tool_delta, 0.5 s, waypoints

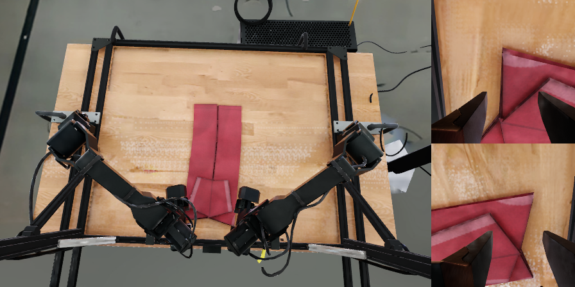R 65 849 -30, -31 95 -2, -23 -10 -97, 39. L -83 869 -23, 29 96 -3, -14 7 99, 39. Camera 913, 1 97 25, 100 -1 0

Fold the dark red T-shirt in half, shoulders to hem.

R529506491510453497501 L519495467489452503501
